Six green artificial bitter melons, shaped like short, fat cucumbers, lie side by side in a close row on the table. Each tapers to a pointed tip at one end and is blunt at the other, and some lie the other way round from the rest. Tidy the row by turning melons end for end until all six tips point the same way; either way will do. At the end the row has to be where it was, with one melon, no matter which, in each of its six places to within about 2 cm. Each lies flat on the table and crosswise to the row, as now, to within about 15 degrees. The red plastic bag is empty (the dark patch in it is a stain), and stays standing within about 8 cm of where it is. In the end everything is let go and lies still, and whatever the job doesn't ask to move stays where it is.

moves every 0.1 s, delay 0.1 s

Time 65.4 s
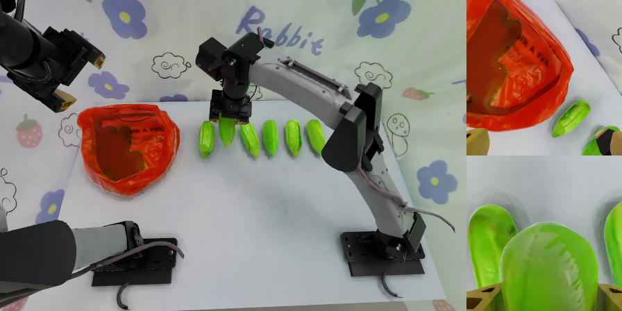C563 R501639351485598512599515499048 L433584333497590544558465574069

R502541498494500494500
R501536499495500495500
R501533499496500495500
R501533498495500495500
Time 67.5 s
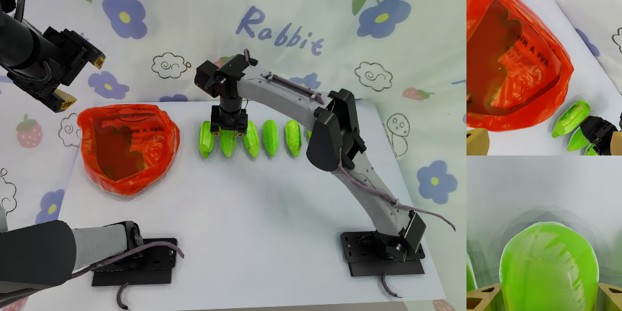C563 R502654351494600505600506498048 L433584333497590544558465574069

R501504498
R501504498
R501502498
R501502498
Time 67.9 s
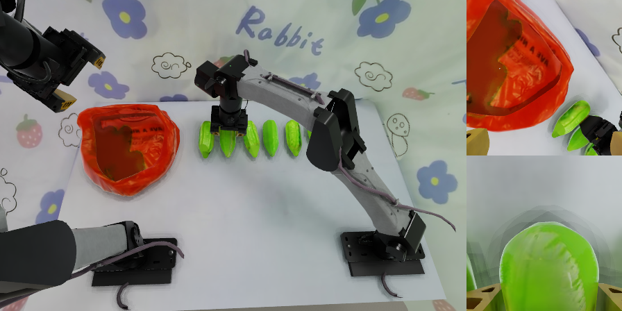C563 R502655351493600505600507498048 L433584333497590544558465574069

R501502498
R501502498
R501501498499500499514
R502501498499500499505
R502499499
R501498500
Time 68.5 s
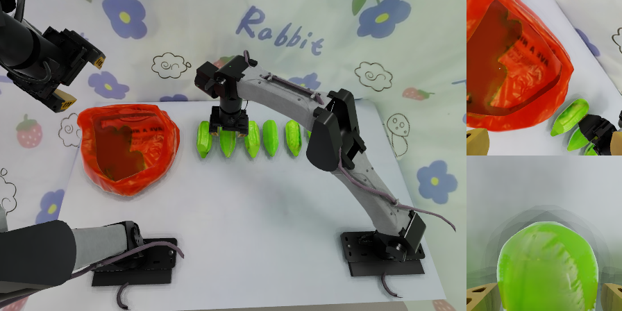C563 R503655350494600504600506498055 L433584333497590544558465574069

R500491501501500502500
R499486501
R498472502503500504500
R494456506506500508500
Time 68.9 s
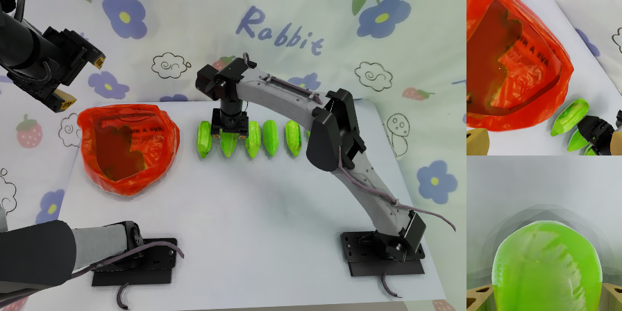C563 R504657350496600503600504498054 L433584333497590544558465574069

R492444507508500510500
R490432507510500512500
R491434507510500512500
R491441506509500511500
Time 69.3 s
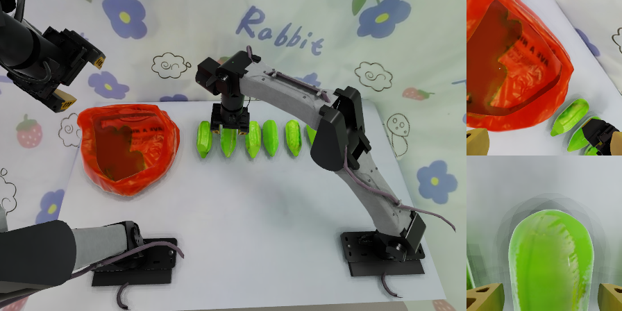C563 R503650350492599506600508498054 L433584333497590544558465574069

R504440502507500509500
R516435499506500507500
R527439499504502505526
R530448501503504504526
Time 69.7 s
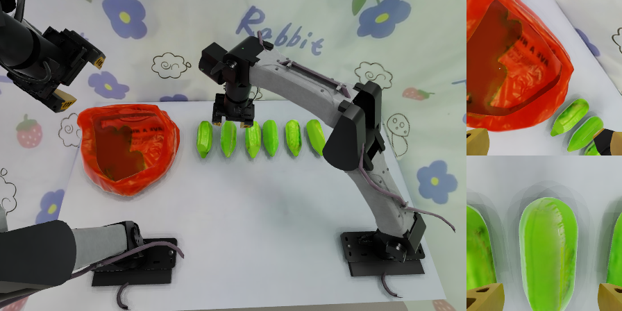C563 R506639350489599509599512498060 L433584333497590544558465574069

R535461500501506502513
R538470497500506501500
R529472497501505502500
R525469498502504503500
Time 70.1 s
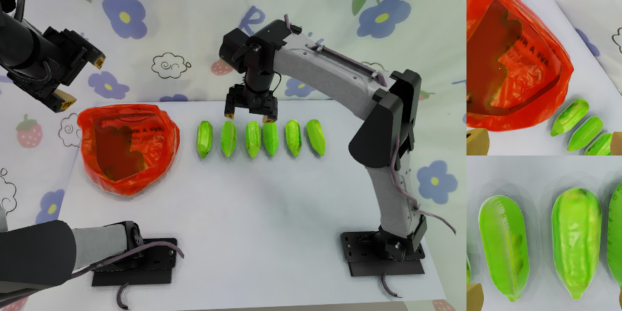C563 R518633350492599507599509491079 L433584333497590544558465574069

R522469498503504503500
R521471498502504503500
R519472499503503503500
R513475500503502503500
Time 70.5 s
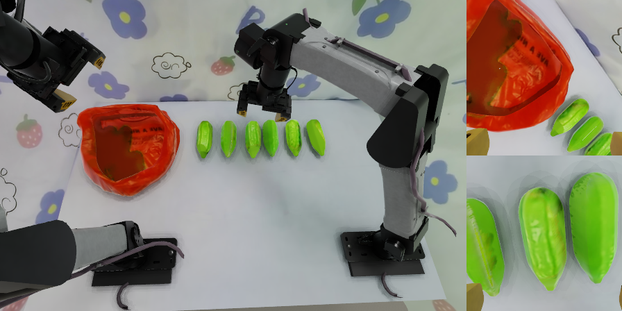C563 R526630349493600507599508487079 L433584333497590544558465574069

R511476499503502503500
R509477499503502503500
R510476498503502503500
R510475499503502503500
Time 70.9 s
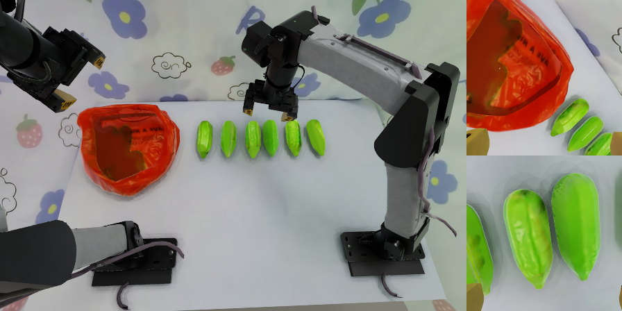C563 R529629349494600506599506484079 L433584333497590544558465574069

R510475499503503503500
R509476499503503503500
R507477499503502503500
R504478499504502503500
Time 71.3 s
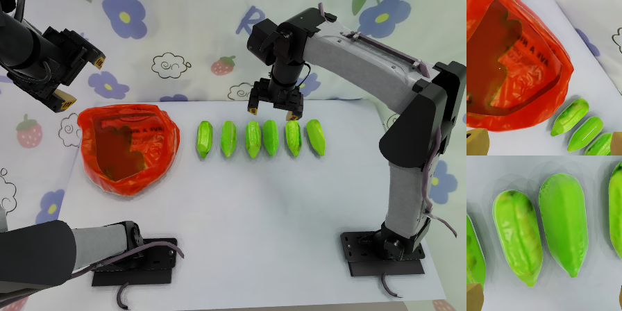C563 R532628349495600505598505482079 L433584333497590544558465574069

R502479499504501503500
R501479500504501503500
R501479500504501503500
R501479500504501504500
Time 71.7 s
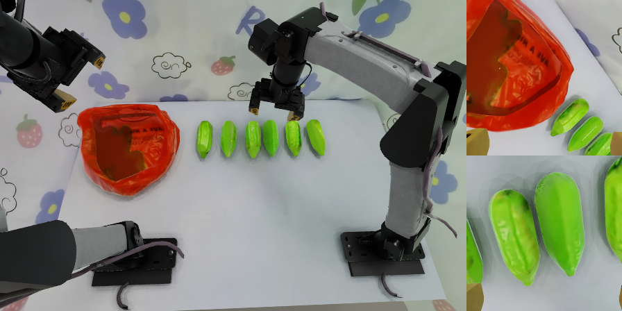C563 R533628348496600504598505482079 L433584333497590544558465574069

R500480501504501504500
R500486501503501503500
R499494502
R499499502
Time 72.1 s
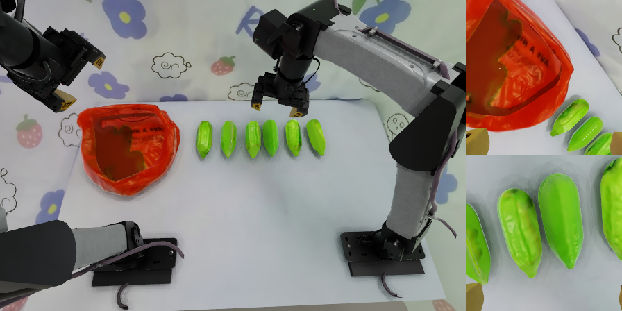C563 R533623348493599508598508482079 L433584333497590544558465574069

R498500502
R498500502
R498500501
R499501501
R499502500
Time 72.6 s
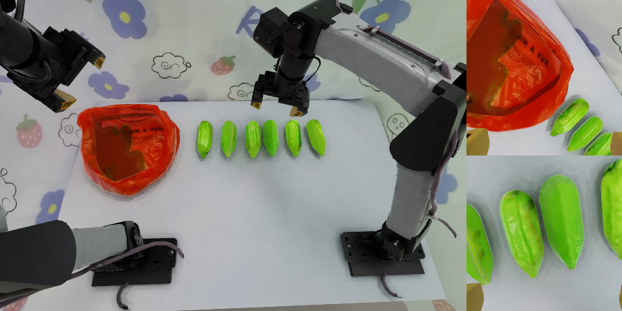C563 R533622349492599508598509481079 L433584333497590544558465574069

R499502500
R499503500
R499502500
R500503500
R500503500
R500503500
R500503500
R500503500
R500503500
R500503500
R500502500
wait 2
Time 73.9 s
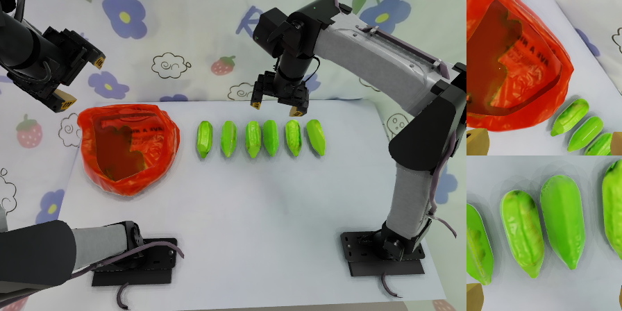C563 R533622349492599508598509481079 L433584333497590544558465574069

hold
hold
hold
hold
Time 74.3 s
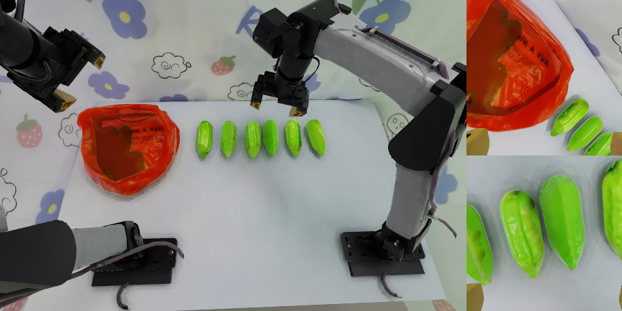C563 R533622349492599508598509481079 L433584333497590544558465574069

hold
hold
hold
hold
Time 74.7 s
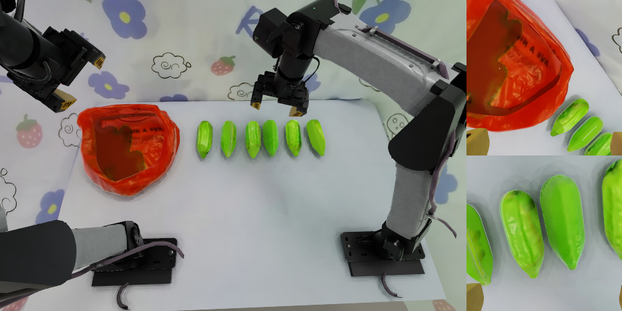C563 R533622349492599508598509481079 L433584333497590544558465574069

hold
hold
hold
hold
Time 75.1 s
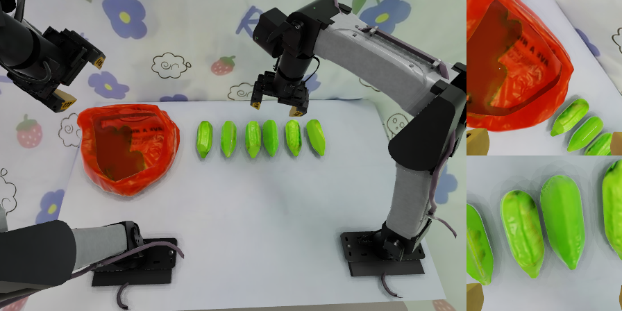C563 R533622349492599508598509481079 L433584333497590544558465574069

done
